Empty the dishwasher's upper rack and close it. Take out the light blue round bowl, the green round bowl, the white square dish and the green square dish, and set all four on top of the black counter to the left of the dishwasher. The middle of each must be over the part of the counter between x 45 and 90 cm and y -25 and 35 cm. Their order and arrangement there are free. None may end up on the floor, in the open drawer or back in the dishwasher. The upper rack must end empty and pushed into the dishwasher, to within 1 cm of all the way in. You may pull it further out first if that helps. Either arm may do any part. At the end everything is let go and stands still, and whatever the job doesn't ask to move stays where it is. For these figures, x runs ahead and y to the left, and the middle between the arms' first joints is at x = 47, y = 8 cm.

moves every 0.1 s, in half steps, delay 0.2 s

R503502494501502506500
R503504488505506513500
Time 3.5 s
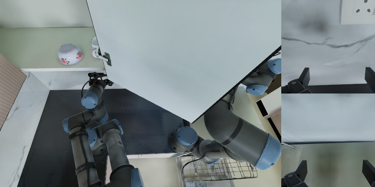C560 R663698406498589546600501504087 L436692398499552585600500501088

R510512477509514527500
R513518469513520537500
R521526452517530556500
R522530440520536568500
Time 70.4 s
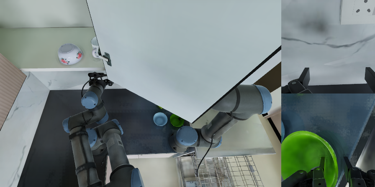C560 R580766350461592496585538537038 L436692398499552585600500501088

hold
hold
R504488500
R506478501
R519462492500498500500
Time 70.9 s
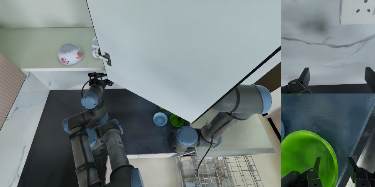C560 R580766350461592495585538537045 L436692398499552585600500501088

R530456483500496502500
R552458455502488502500
R567468434504484504500
R580488401508478505500
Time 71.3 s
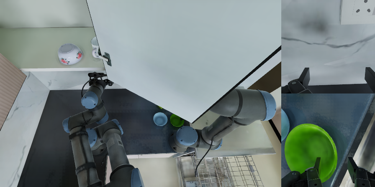C560 R584760348461592494584538538045 L436692398499552585600500501088

R585502386508476505500
R583512367510474503494
R581512365510474501494
R572514360512474499492
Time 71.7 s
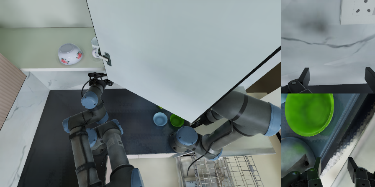C560 R598758330459591493577538551045 L436692398499552585600500501088

R568514358512474499500
R558516353514472497495
R556518353514472497500
R550526354516472496500
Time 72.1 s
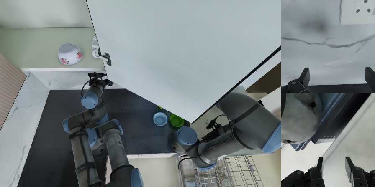C560 R613761300461592493565533568037 L436692398499552585600500501088

R548530354515474495500
R546538354515474493500
R544544353515474491500
R542554357517474492500
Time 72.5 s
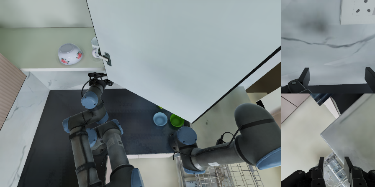C560 R622766273465594496553524581035 L436692398499552585600500501088

R539558359517474492500
R537566361515474489500
R535572363515476489500
R533580366517476488500
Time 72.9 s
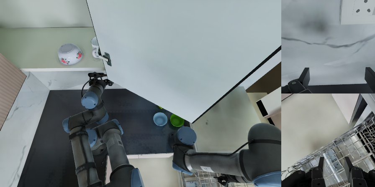C560 R630777247471596501540512591035 L436692398499552585600500501088

R532584370519476488500
R532588374519476486500
R530590374519476486500
R530592376522476484500
